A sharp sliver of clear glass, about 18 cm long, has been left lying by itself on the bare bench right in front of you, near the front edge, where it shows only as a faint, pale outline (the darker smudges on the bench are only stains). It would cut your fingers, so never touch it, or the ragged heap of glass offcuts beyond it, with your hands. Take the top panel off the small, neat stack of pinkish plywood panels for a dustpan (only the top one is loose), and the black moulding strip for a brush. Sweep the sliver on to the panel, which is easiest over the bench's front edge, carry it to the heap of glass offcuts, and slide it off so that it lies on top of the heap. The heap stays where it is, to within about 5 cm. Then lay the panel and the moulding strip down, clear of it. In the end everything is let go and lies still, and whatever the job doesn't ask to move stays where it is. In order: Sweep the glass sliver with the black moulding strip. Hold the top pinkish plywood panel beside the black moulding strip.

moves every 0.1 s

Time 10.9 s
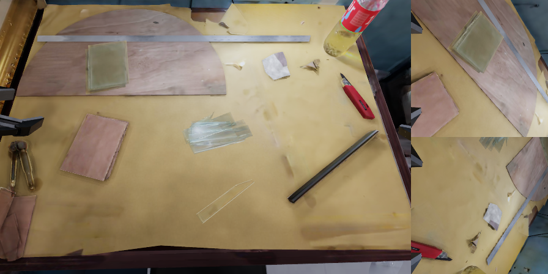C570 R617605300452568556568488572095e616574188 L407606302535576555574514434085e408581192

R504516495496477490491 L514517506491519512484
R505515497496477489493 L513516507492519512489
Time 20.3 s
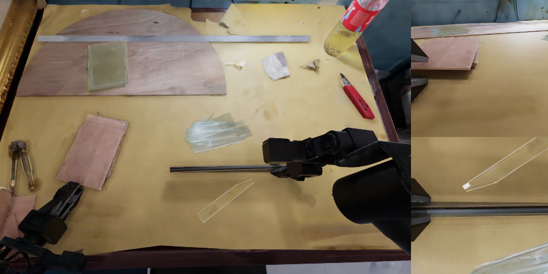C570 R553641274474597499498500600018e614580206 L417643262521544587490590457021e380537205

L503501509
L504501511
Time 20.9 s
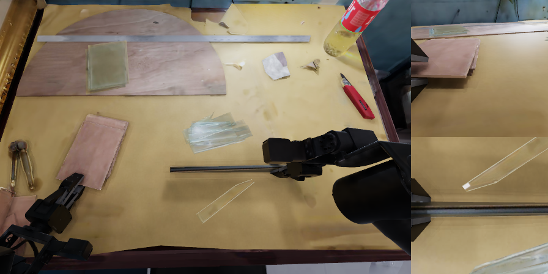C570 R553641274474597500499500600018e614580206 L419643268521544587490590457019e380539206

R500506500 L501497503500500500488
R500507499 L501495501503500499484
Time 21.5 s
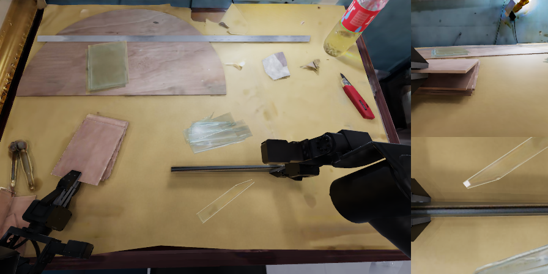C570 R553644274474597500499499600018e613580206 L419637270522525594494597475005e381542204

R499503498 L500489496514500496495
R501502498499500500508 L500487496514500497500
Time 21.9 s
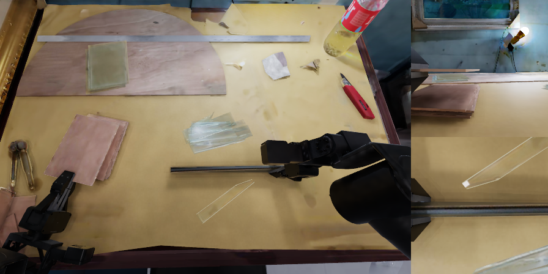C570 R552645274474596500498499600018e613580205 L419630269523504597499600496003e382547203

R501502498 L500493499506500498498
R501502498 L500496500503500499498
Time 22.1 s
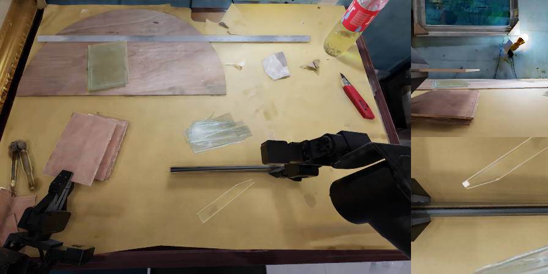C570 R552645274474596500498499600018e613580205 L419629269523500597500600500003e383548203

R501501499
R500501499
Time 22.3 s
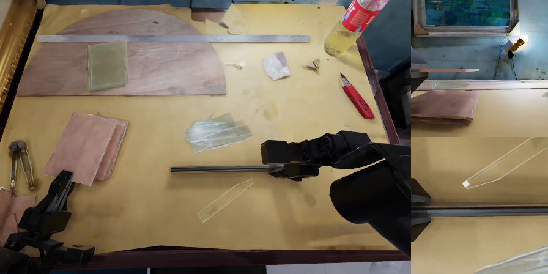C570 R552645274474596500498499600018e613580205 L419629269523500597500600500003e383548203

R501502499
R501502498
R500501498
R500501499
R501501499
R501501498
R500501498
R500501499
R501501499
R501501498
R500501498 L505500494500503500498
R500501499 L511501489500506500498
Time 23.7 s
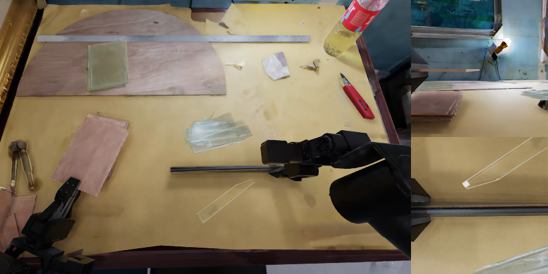C570 R552645274474596500498500600018e613581205 L427629262537499593501600501003e383548202

R500501498 L536504459499520501498
R500501499 L537504458499522501498
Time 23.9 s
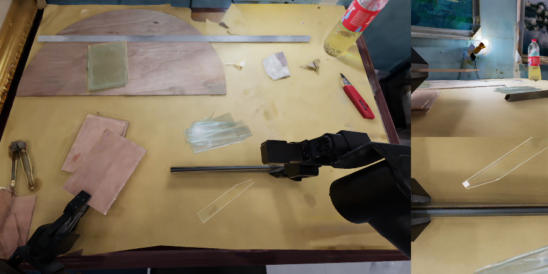C570 R552645274474596500498500600018e613581205 L435629254551499586500600501003e383548201

R501501499 L537504457499522500498
R501501498 L536503458499521500498
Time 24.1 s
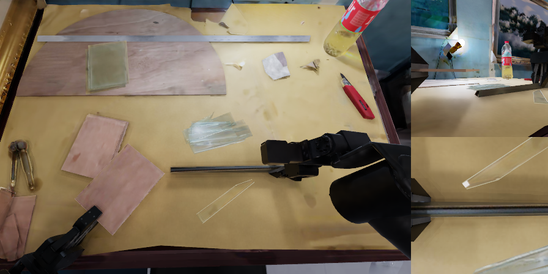C570 R552645274474596500498500600018e613580205 L443629245565499576500600501003e383548201

R501501491 L538503458499521500498
R501501484 L538503459500522500498
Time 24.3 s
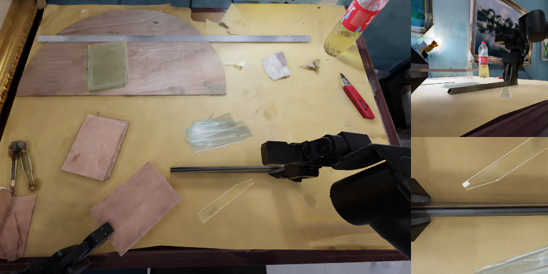C570 R552645273473596501499499600019e614580204 L451630236577500564500600500003e383549200

R501502475 L537502459500522500498
R501502472 L537502460500521500498
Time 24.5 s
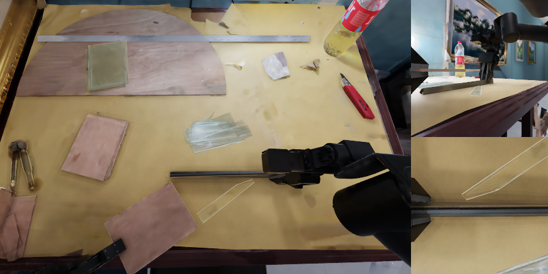C570 R552645269473596501499498600019e615579201 L459631227586500551499600501003e384550200

R501501470 L538502460499521500498
R501501470 L539501460499522499498
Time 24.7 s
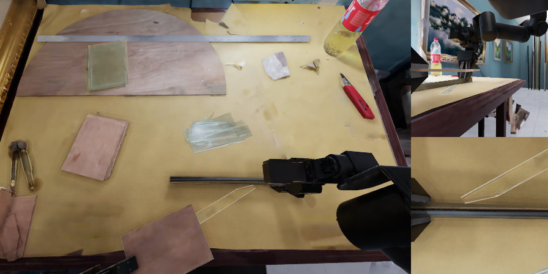C570 R552645264473596501499499600019e616577197 L467631218593501536499600500003e384551200

R501501470 L538500461500522499498e505510495
R501501471 L539500461501521499498e506512495
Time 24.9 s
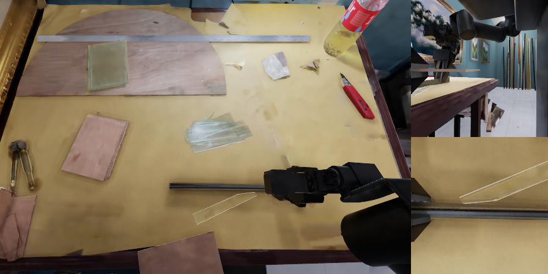C570 R552645259473596501499499600019e617575194 L475632209598501519499600500003e385554200

R501501471 L534504468500518499498
R502501470 L529507473500516499498
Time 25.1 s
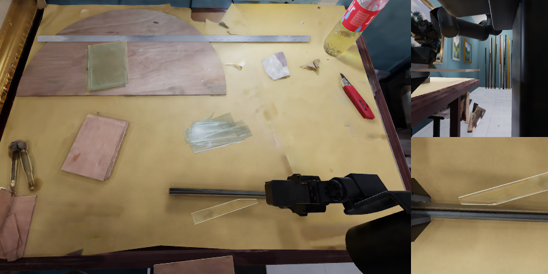C570 R553645254473596501499498600019e618573190 L482633202600500506500600500003e387557199

R502501469 L517518487501509500498
R501501470 L508527497500503500498
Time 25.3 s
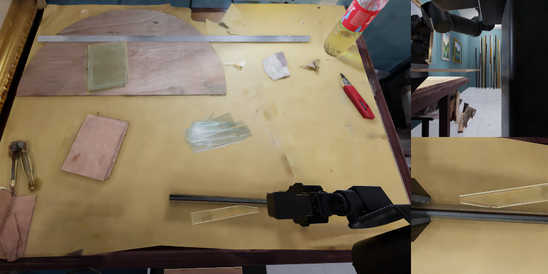C570 R553645249473596501499498600019e619570187 L485637200600500501500600500003e389561199

R501501471 L502529501
R501501470 L501527502
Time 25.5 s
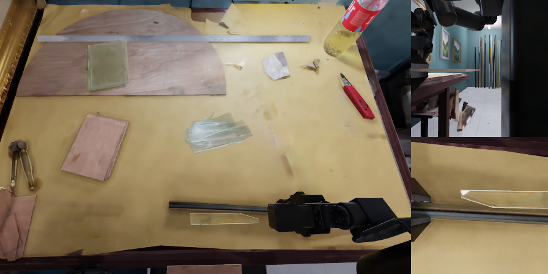C570 R553645244473596501499498600019e620568184 L485643200600500501500600500003e392566199

R502500471 L500521502
R501500472 L500514501
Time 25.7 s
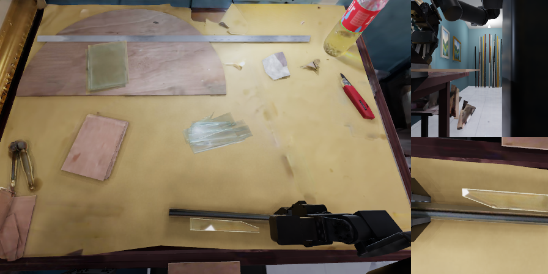C570 R553645239473596501499499600019e621565181 L486646201600500501500600500003e394569199

R501500479 L500508500
R501501484 L500505499
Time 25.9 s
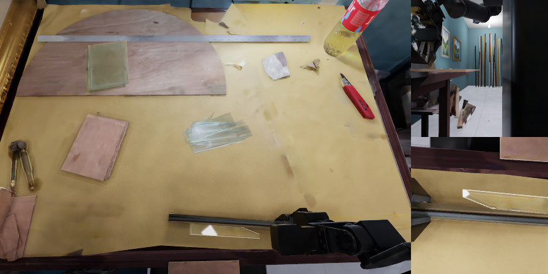C570 R553645236473596501499499600019e622563179 L485648201600500501500600500003e395570199

R501501491 L500502499
R501501494
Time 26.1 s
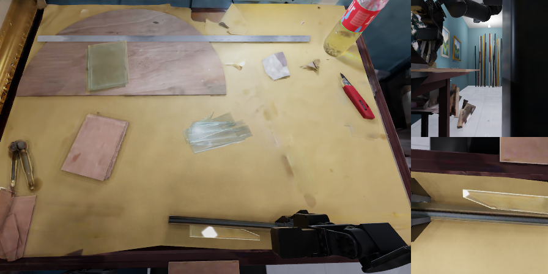C570 R553645235473596501499499600019e622562179 L485648201600500501500600500003e395570199

R501501496
R501501496
R501501496
R501501496
R501501496
R501500496
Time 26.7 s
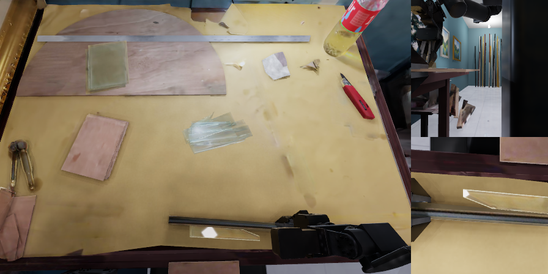C570 R553645235473596501499499600019e622562178 L485648200600500501500600500003e395570199

R501500496
R500501498
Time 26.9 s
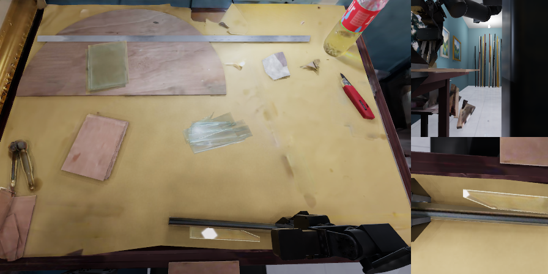C570 R553645234473596500498499600019e622562178 L485648200600500501500600500003e395570199

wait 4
R500500496 L499501503
R500500494500499500500 L499501505
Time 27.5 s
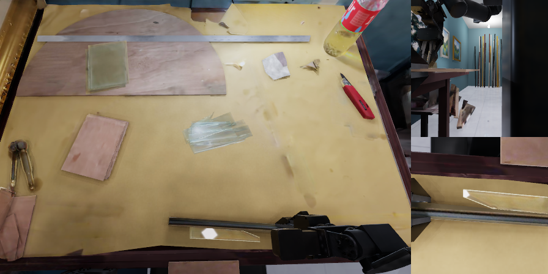C570 R553645234474596500498499600019e622562178 L485648201600500500500600500003e395570199

R500501489500498500500 L499501504
R500501484499497500500 L500500502
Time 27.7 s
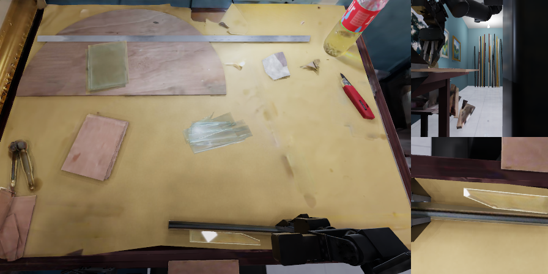C570 R553645232474596501497499600019e623560178 L485649201600500500500600500003e395570199

R501500481499496500500
R500500480499496500500
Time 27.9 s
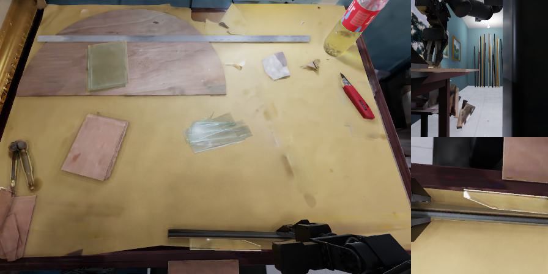C570 R553645229474597499494499600019e624558177 L485649201600500500500600500003e395570199

R500500480499496500500
R500500500500500500500 L500500500
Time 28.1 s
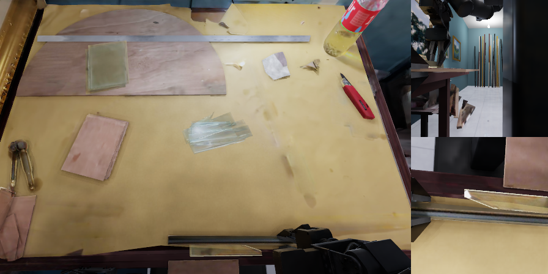C570 R554645226474597498493500600019e624557177 L485649201600500500500600500003e395570199

R500500500500500500500
R500500504
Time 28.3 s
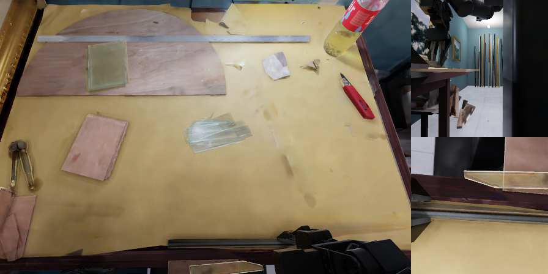C570 R554645226474597497493501600020e624557177 L485649201600500500500600500003e395570199

R500500509
R500499514
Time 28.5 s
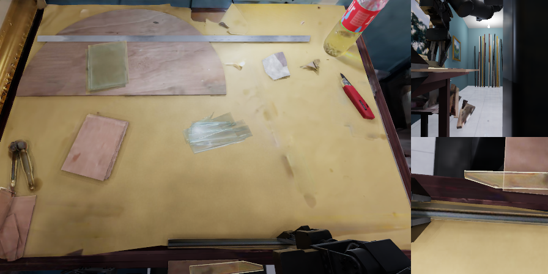C570 R553645226474596497492501600020e624557177 L485649201600500500500600500003e395570199

R500499513
R500499511503500500500
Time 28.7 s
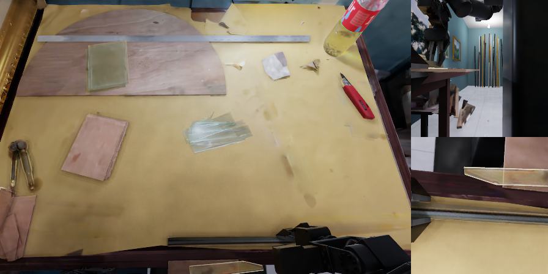C570 R553645227474596497492501600020e624558178 L485649201600500500500600500003e395570199

R501499508
R501499507
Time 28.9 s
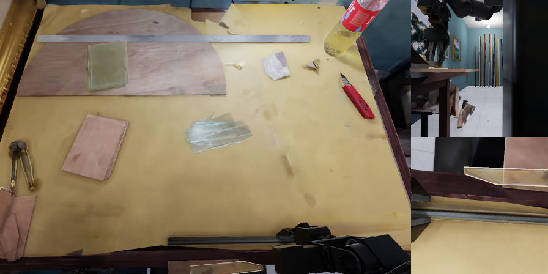C570 R553645227474596497492501600020e624558178 L485649201600500500500600500003e395570199

R501499507
R501499507
R501498507502501500490
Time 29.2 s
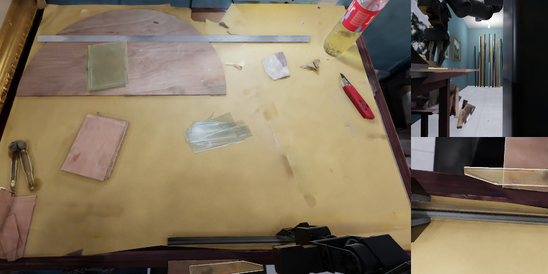C570 R553645228474596497492501600020e624558178 L485649201600500500500600500003e395570199

R501496507
R501492507 L500500499
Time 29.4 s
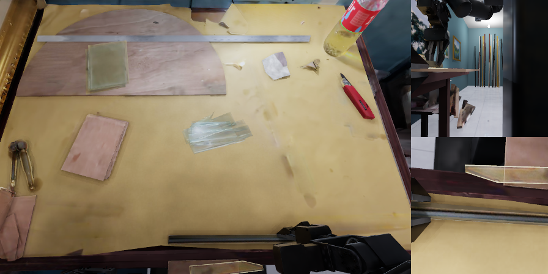C570 R554645228474597497493501600020e624558178 L485649201600500501500600500003e395570199

R501489507 L500500498
R510490508502501500490 L500500497
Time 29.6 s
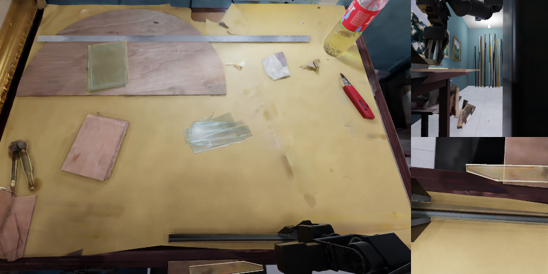C570 R555643229474597498494501600020e625557178 L485649201600500501500600500003e395570199

R521493510502502500490 L500499497
R527495510502503500490 L500483497502501500498
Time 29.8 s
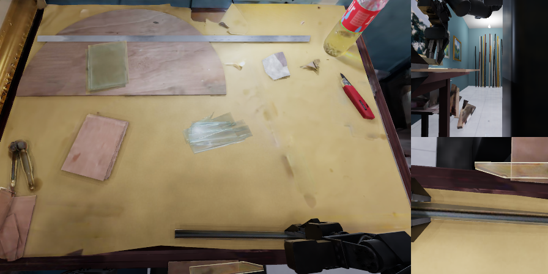C570 R559642230473596499496500600020e628553178 L485647201600500501500600501003e395569199

R529496511502503500490 L500467498504501500498
R522497508 L499460497504500499498
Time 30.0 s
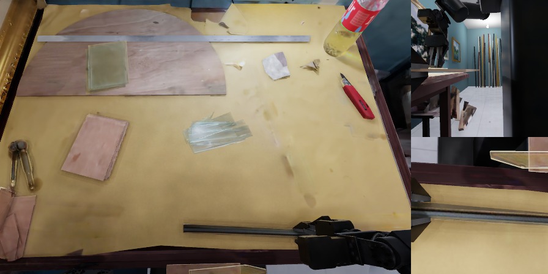C570 R564642232473596500498500600020e629548178 L485640201600500501500600504003e391564199

R516498507502501499490 L500460497504500499498
R506498504 L501465504503499500498
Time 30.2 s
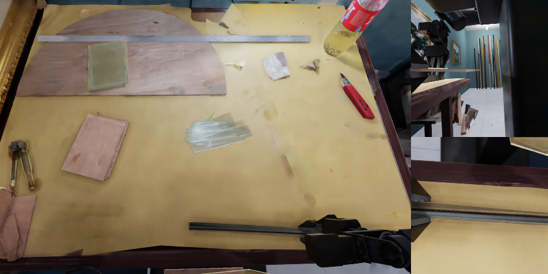C570 R567642232474596500498499600020e630546177 L485633201600500501500600507003e388558199

R501498503 L501468511503498500498
R499498503 L502481532502495499498
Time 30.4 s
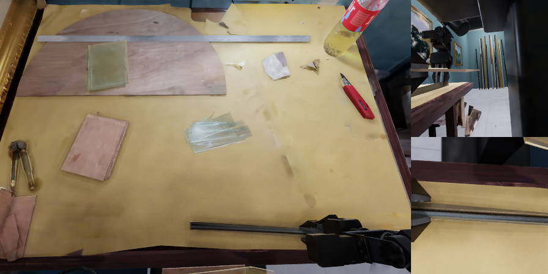C570 R567642232474597500498499600020e630546177 L485627204600500504500600508003e385554201

R499498503e497502495 L504492548501492499498
R499498503e496503495 L505497559502490500498
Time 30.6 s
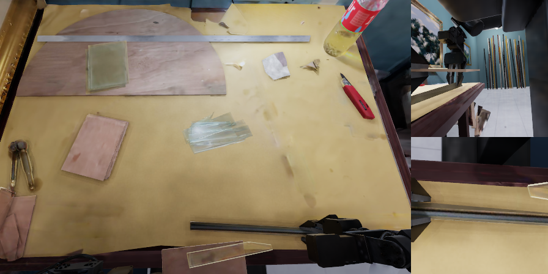C570 R567642232474597500498499600020e630546176 L486626212600500509499600508003e385554202

R499498503 L505498559501489500498
R499498504 L505498560501490500498
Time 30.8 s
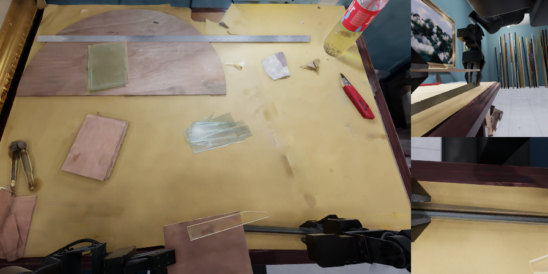C570 R567642232474596500498499600020e629546176 L487626227598500519498600508003e386556203

R499498503 L505499560501490500498
R499498503 L504499561501489500498
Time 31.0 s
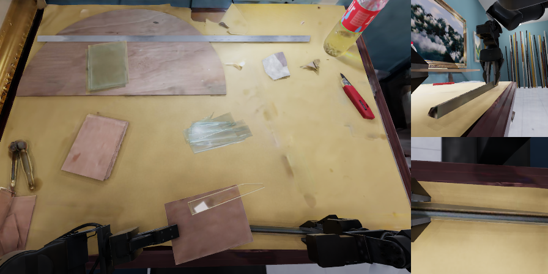C570 R567642232474596500498499600020e629546176 L488626240596500526498600508003e387558205

R499498503 L505499559501490500498
R499498504 L504500554498492500498e508515504
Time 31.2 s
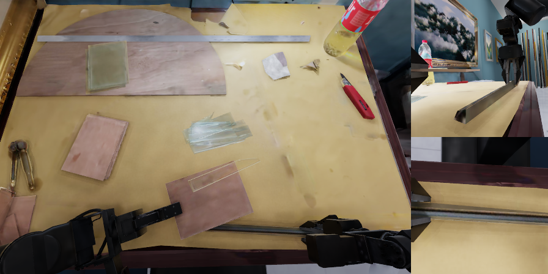C570 R567642232474596500498499600020e629546176 L489626248595500532497600507003e388560206

R498498504 L503501549494493500498e508514504
R498498504 L502503540489494500498
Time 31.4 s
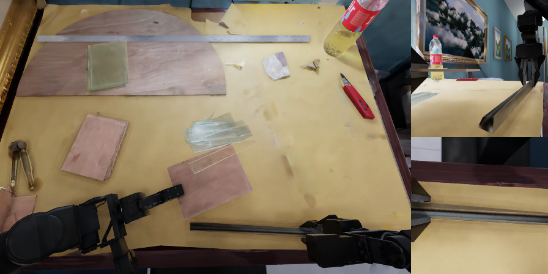C570 R567642232474596500498499600020e629546176 L490627260593503538497600499003e390563207

R499498504 L502504532485496499498
R499498504 L502505527483498499498
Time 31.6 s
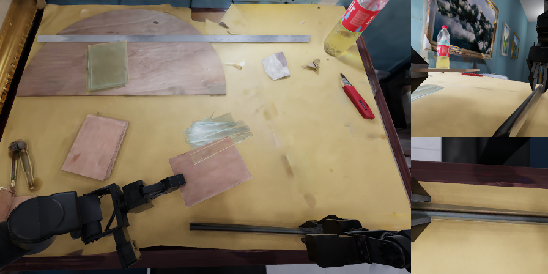C570 R567642232474596500498499600020e629546176 L490628266592508539498599486003e391564209

R499498504 L501505524482499500498
R499498503 L500503517487499500498
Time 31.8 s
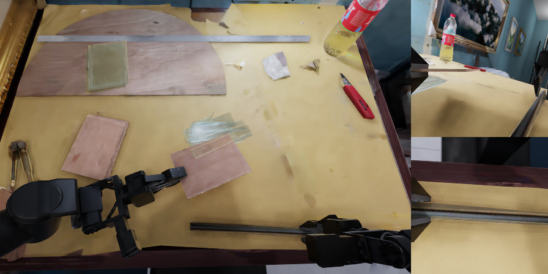C570 R567642232474596500498499600020e629547176 L490629270591512539498597474003e391565211

R499498503e496502495 L500501512493499500498
R499498503e496503495 L501501505497500500498
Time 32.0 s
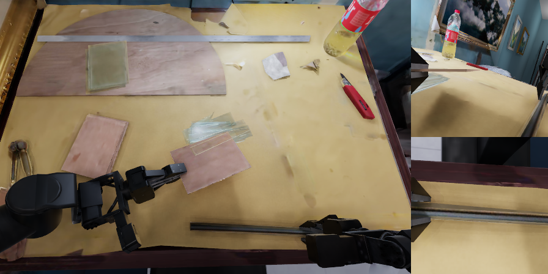C570 R567642232474596500498499600020e629547175 L490629272591514539498595470003e392565212

R499498503 L500500502
R499498504
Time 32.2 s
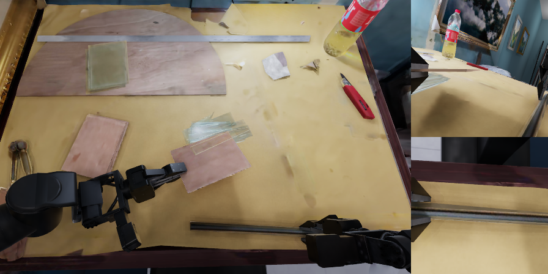C570 R567642232474596501498499600020e628547174 L490629272591514538498595470003e392566213

R499498503
R499499503
R499499503
R499498503
R499498503
R499499502
R499499502
R499499502
R499499502
R499499502
R499499502
R499499502
hold
L500500501498500499498
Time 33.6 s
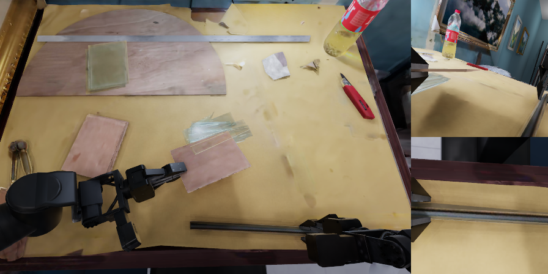C570 R567642233474596501498499600020e628547174 L490629272591514538498595469003e392566213

L500500501496499498498
L500501503492498497498
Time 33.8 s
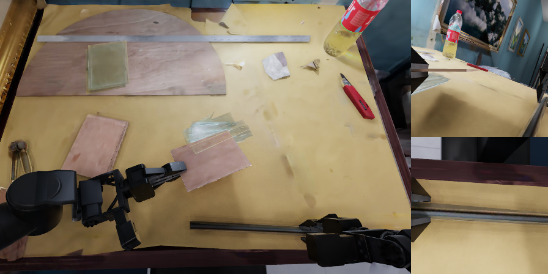C570 R567642233474596501498498600020e628547174 L490629273591514539500594466003e392566213

L500501502488498495498
L500500503488498495498
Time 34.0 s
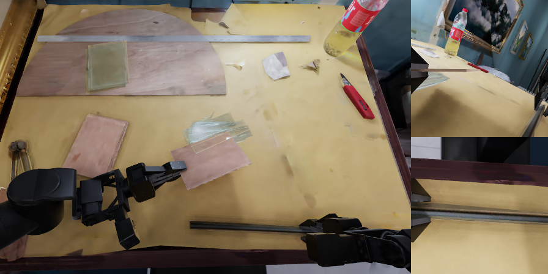C570 R567642233474596501498498600020e628547174 L490629273591514539505590457003e393567213

L499499503489499496498
L499497503490499496498
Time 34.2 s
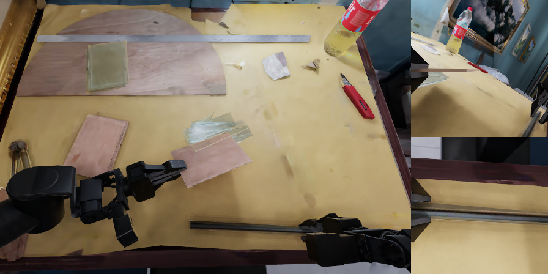C570 R567642233474596501498498600020e628547174 L490629274591514538508586450003e393567214

L499496504491498496498
L500496502493499497498
